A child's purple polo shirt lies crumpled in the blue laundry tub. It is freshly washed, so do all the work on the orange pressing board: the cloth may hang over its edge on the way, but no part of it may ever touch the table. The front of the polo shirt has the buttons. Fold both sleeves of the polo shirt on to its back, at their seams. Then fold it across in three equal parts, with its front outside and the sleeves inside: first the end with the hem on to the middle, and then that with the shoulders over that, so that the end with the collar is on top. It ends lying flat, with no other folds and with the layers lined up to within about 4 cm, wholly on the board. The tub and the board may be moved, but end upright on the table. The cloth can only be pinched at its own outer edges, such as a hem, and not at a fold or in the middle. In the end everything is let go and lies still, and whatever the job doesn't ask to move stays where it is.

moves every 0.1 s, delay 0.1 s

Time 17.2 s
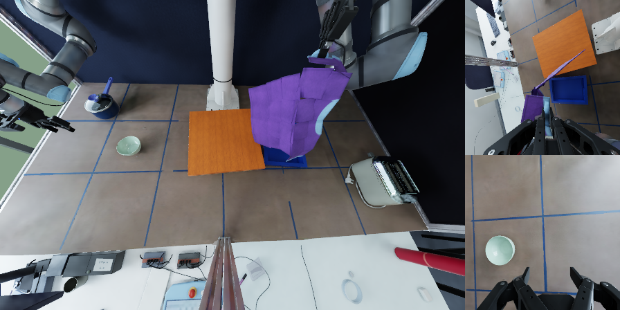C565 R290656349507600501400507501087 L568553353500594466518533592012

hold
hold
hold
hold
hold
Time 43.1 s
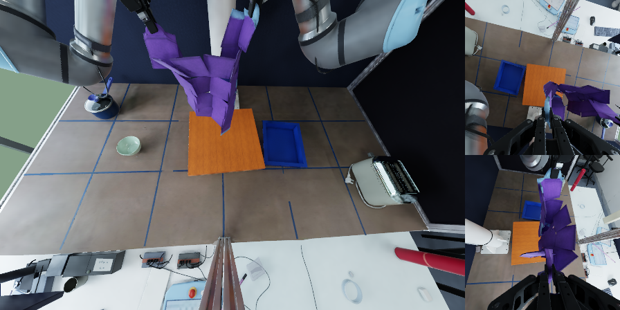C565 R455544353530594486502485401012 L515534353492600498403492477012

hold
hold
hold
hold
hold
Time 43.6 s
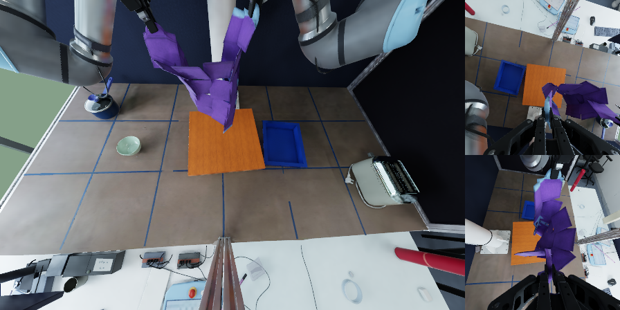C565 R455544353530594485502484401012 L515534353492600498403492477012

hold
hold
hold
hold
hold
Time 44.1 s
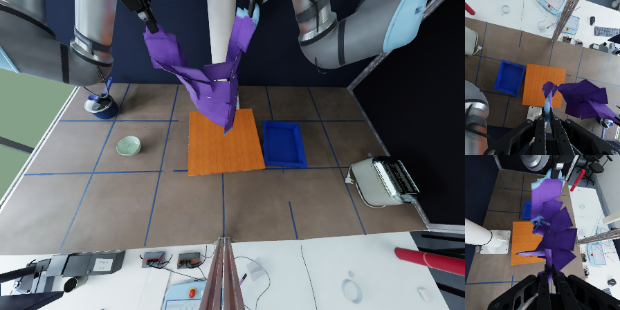C565 R455544353530594485502484401012 L515534353492600498403492477012

hold
hold
hold
hold
hold
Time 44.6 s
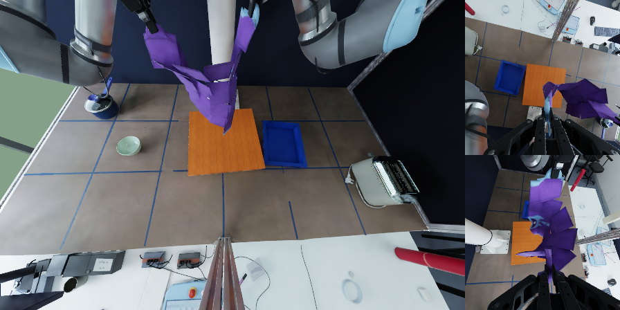C565 R455544353530594486502484401012 L515534353492600498403492477012

hold
hold
hold
hold
hold
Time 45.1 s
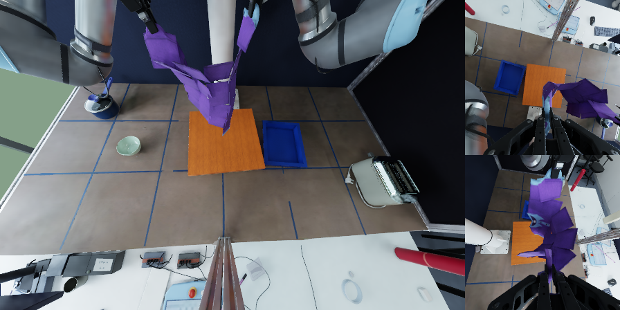C565 R455544353530594486502484401012 L515534353492600498403492477012

hold
hold
hold
hold
hold
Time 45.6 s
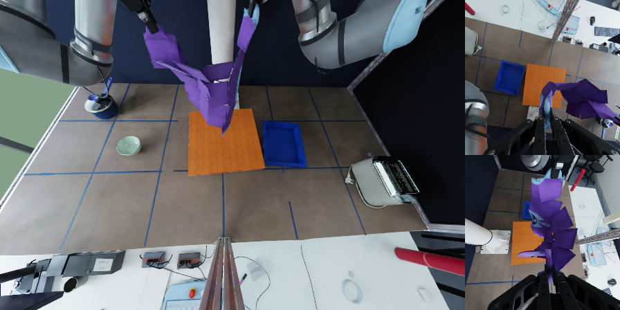C565 R455544353530594486502484401012 L515534353492600498403492477012

hold
hold
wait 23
L499502497
L495509491500500502490
L490519481500500503490
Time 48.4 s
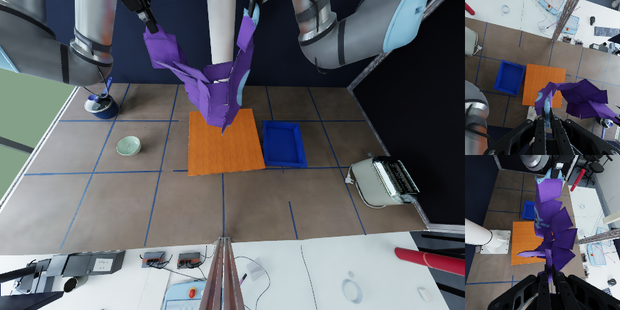C565 R455544353530594486502484401012 L515534353492600498403492477012

L485532470500499505490
L480545461499500507490
L476558454499500509490
L474569451499500510490
L473577452500500511490
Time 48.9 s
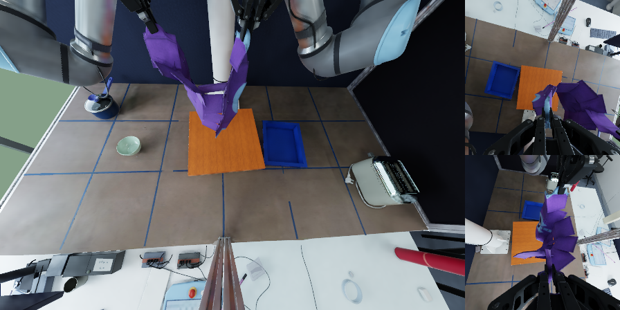C565 R455544353530594486502484401012 L510544344486599497404486477012

L474583456500500512490
L476586461501500512490
L479586468501500512490
L483581476502500511490
L486574483502500510490
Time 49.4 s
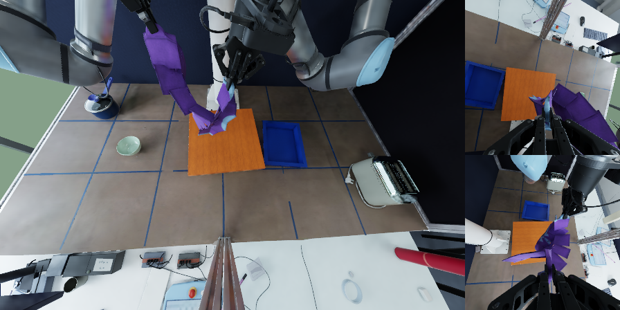C565 R455544353530594486502484401012 L502568331474597497406474477012

L490562489502500508490
L494547494502500506490
L496531497501500504490
L498518498
L499510499
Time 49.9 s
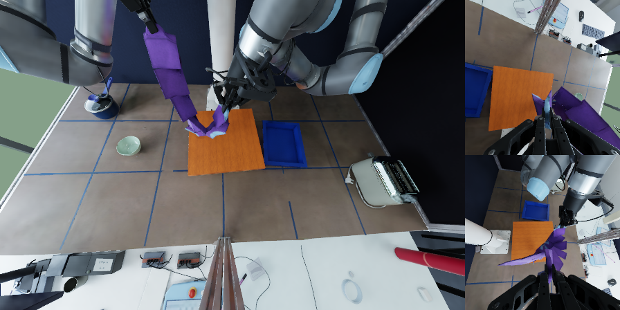C565 R455544353530594486502484401012 L499584327467594499408467477012

L500506500
L500504500
L501503500
hold
hold
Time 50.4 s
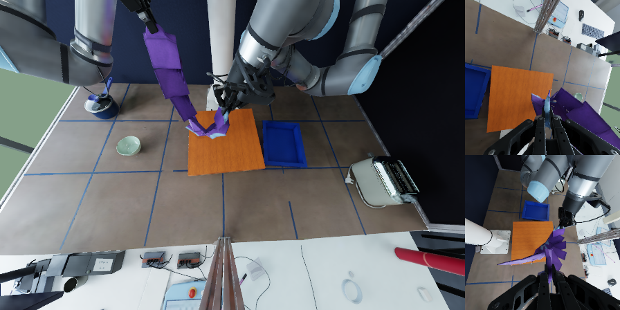C565 R455544353530594486502484401012 L499586327466594499409466477012

hold
hold
hold
hold
hold
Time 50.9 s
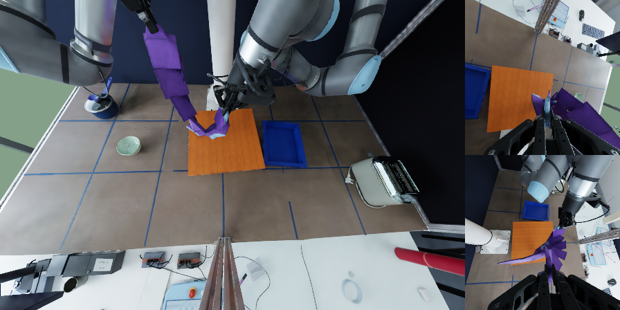C565 R455544353530594486502484401012 L499587327466594499409466477012

hold
hold
hold
hold
L499499500501500500530
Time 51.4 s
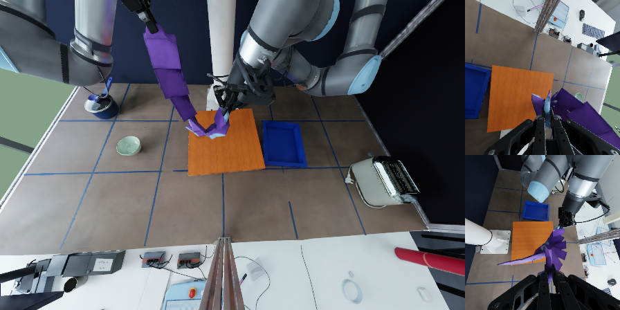C565 R455544353530594486502484401012 L499587327466594499409467477012

L499498500501500500530
L516488507501500500530
L532477513500500500530
L549466518500500500525
L560462522500500500510
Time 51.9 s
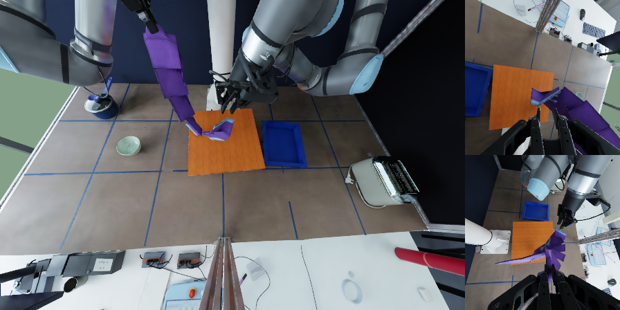C565 R455544353530594486502484401012 L502584329466594500409467477037

L566459524
L568457526
L569457526
L570456527
L570456527
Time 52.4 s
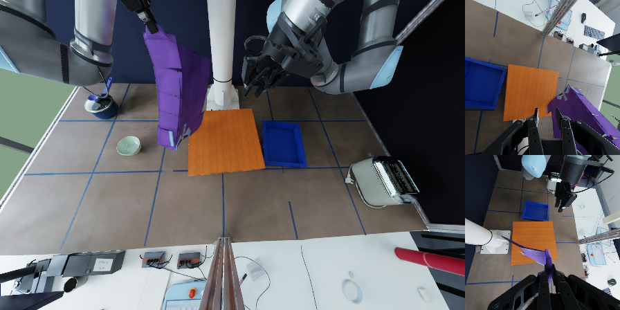C565 R455544353530594486502484401012 L521572335466594500409467477042

L570456527
L570457527
L569457527
L569457527
L569456527
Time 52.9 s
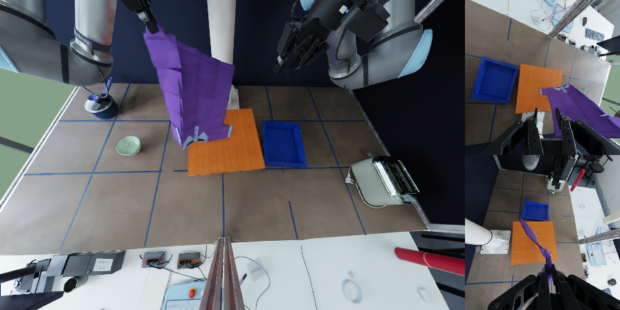C565 R455544353530594486502484401012 L542558343466594500409467477042

L569456527
L569456527
L552466521
L535477515
L520487509
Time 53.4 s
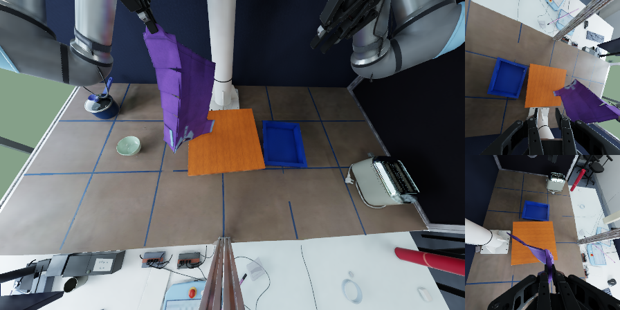C565 R455544353530594486502484401012 L562546350466594500409467476042

L510493505
L505496502
L502498501
hold
hold
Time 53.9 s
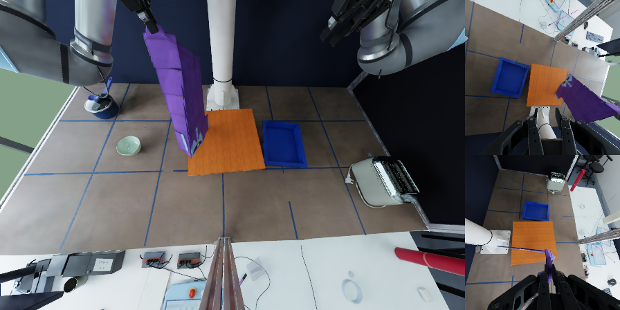C565 R455544353530594486502484401012 L565543352466594500409467476042

hold
hold
hold
hold
hold
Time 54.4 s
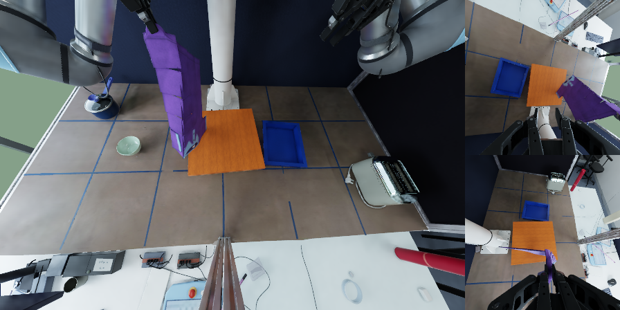C565 R455544353530594486502484401012 L565543352466594500409467477042

hold
hold
hold
hold
hold
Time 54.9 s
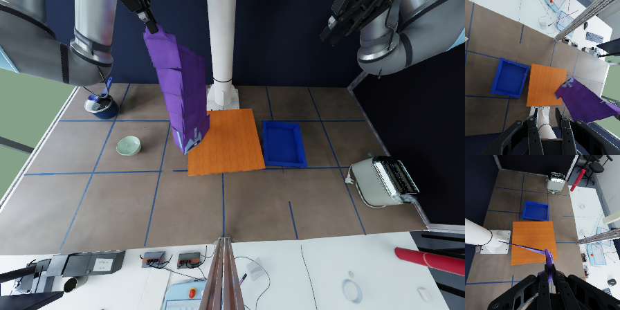C565 R455544353530594486502484401012 L565543352466594500409467477042

hold
hold
hold
hold
hold
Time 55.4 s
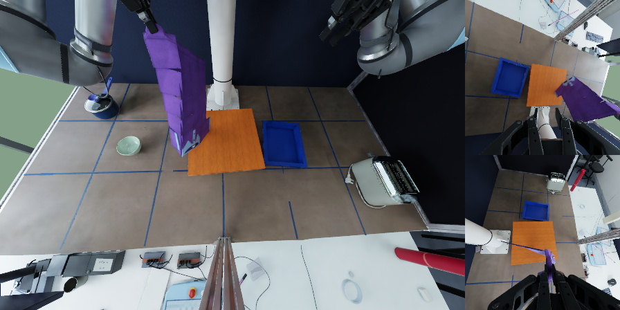C565 R455544353530594486502484401012 L565543352466594500409467477042

hold
R501499500501502500490
R502499500502505500490
R504499499503509500490
R507499499504513500490
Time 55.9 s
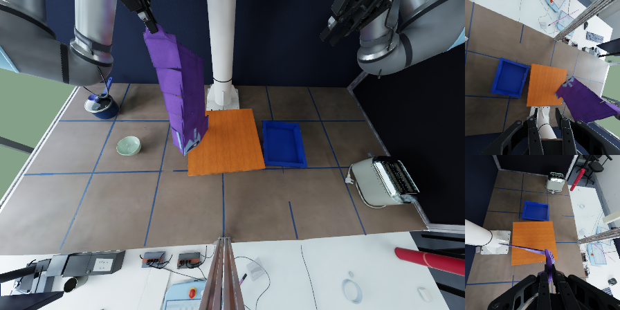C565 R455544353529594486500485401012 L565543352466594500409467477042

R509498499505517500490
R512498499505521500490
R513497499506525499490
R515497500506528499490
R516496500507531499490
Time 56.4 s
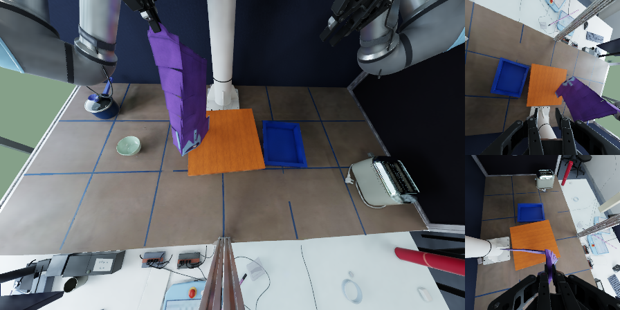C565 R458543353527595485482490402012 L565543352466594500409467477042

R518496500507533498490
R519495500507535498490
R520494500507537498490
R521494501507539498490
R522493501507540497490
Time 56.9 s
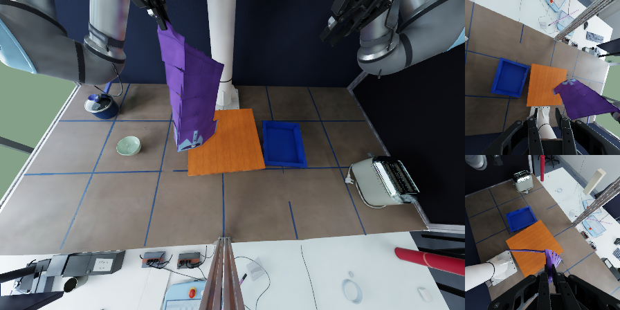C565 R463542353523596483449497414012 L565543352466594500409467477042

R522492502506541497490
R522492502506541496490
R522491502505541496490
R522491503505541496490
R521490503505540495490
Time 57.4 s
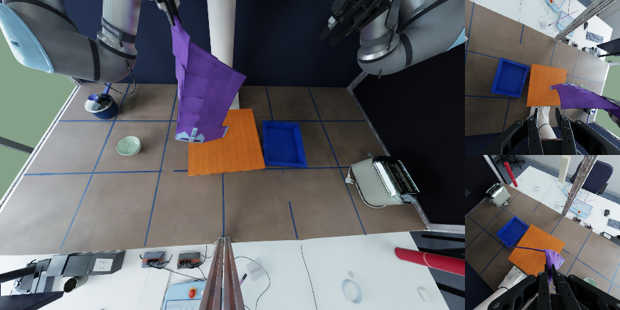C565 R470539353519596481418504443012 L565543352466594500409467477042

R520490503504540495490
R520490504504538495490
R519490504503537495490
R518490504503535495490
R516491504502532495490
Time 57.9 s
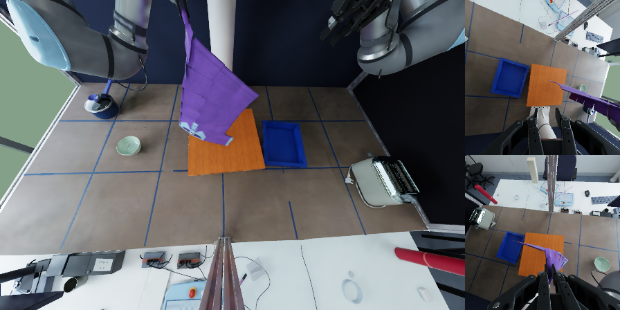C565 R476536354515596478402511481012 L565543352466594500409467477042

R515491503502529496490
R513492503501526496490
R511493503501523496490
R509494503501520497490
R507495502501516497490
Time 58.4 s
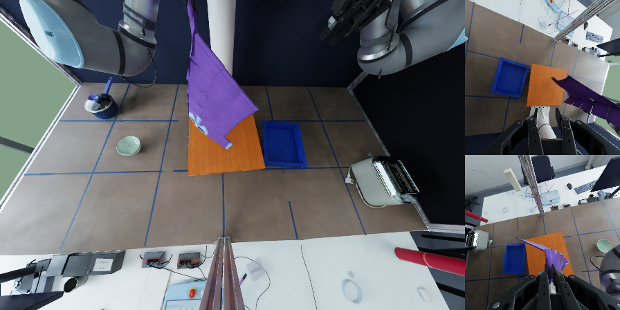C565 R480534355512596475402515511012 L565543352466594500409467477042

R506497502500511498490
R504498501500507499490
R502499501500504499490
hold
hold
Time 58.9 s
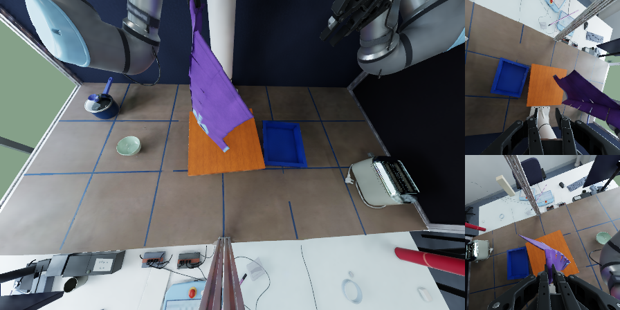C565 R481533355511596474404517523012 L565543352466594500409467477042

hold
hold
hold
hold
hold
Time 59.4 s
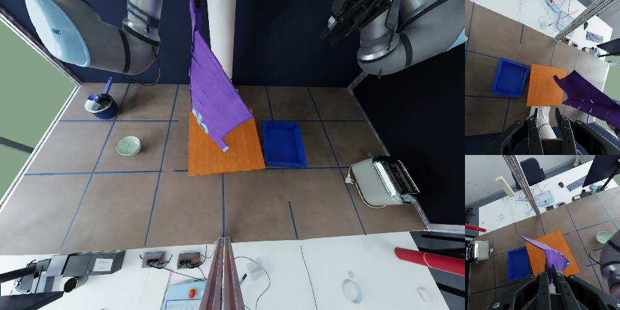C565 R481533355511596474404518524012 L565543352466594500409467477042

hold
hold
hold
hold
hold
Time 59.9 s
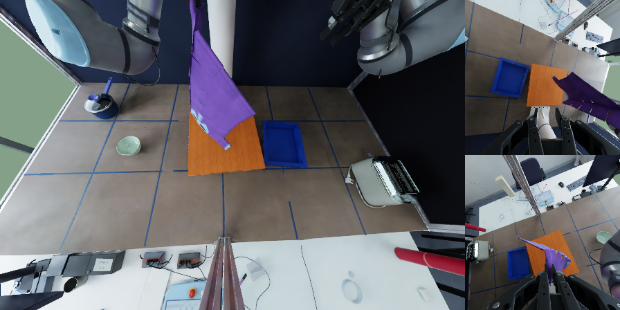C565 R482533356511596474404518523012 L565543352466594500409467477042

hold
hold
hold
hold
hold
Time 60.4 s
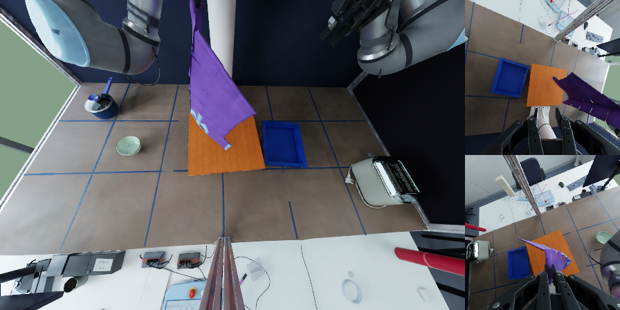C565 R482533356511596474404518523012 L565543352466594500409467477042

hold
hold
hold
hold
hold
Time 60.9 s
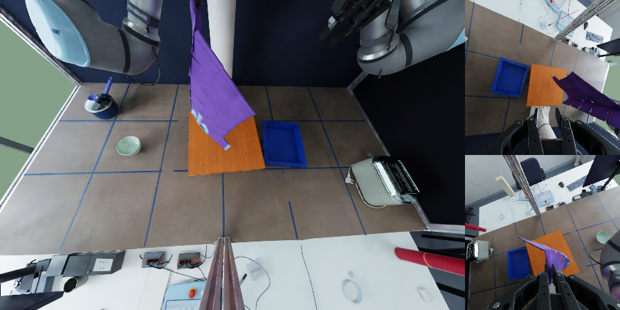C565 R482533356511596474404518523012 L565543352466594500409467477042

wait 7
R501500498500498501490
R502501492500493501490
R504501484501487501490
R505501475501480501490
R505501466501474501490
R504500459501469500490
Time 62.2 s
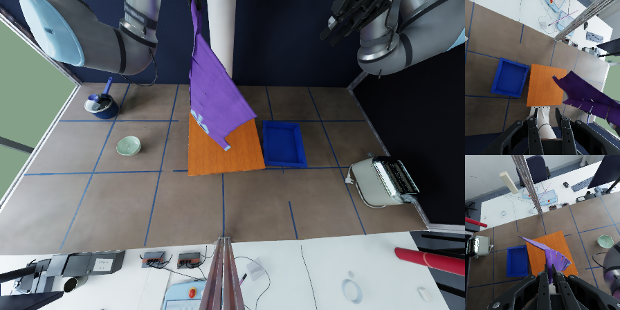C565 R482533352513596476402516514012 L565543352466594500409467476042

R502499456500467499490
R500498455500467499490
R498498459499471498490
R497498468499477499490
R497498478499485499490
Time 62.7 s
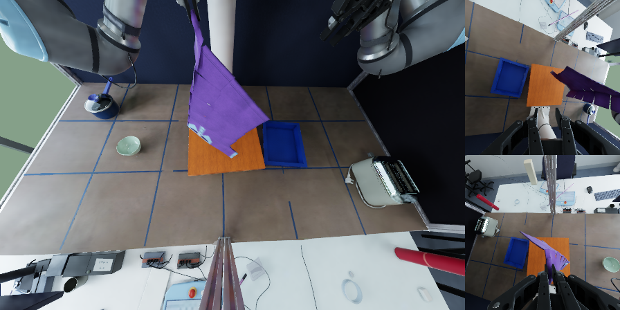C565 R483533340520596482403517483012 L565543352466594500409467476042

R498498487499491499490
R499499493499495499490
R499499497
hold
hold
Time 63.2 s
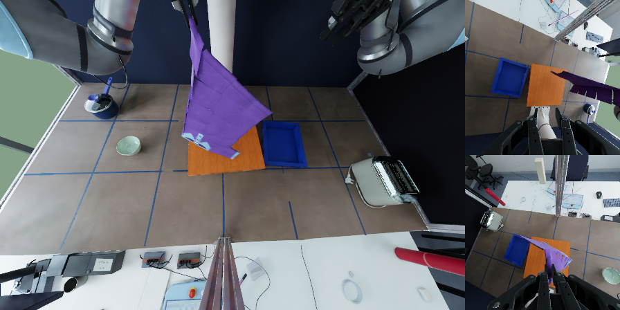C565 R482533336523596483405518472012 L565543352466594500409467476042

hold
hold
hold
hold
hold
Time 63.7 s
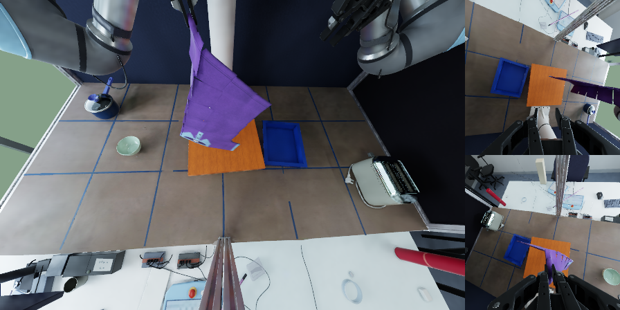C565 R482533336523596483406518472012 L565543352466594500409467476042

hold
hold
hold
L496504498494503496500
L493508496487505493500
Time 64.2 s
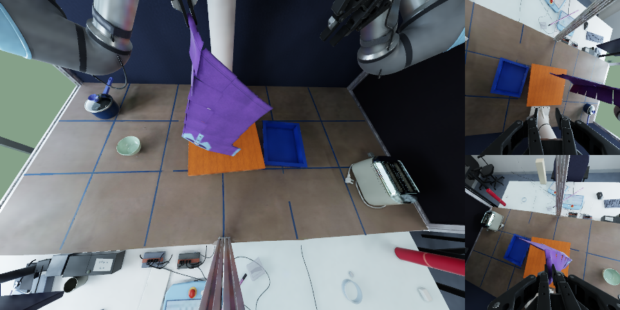C565 R482533336523596483406518472012 L565543352466594500409467477042

L492509496487506493500
L490511494483507491500
L488512493481508490500
L490510494484507492500
L488511494482508491500
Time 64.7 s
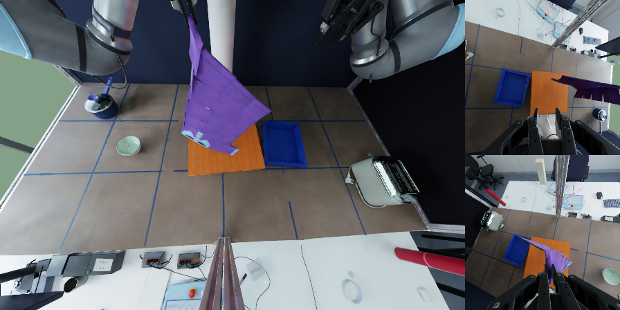C565 R482533336523596483406518472012 L563546350473596488405472487042

L487512493480508490500
L489510495484507492500
L488511494482507490500
L487512493480508490500
L489510494484507491500
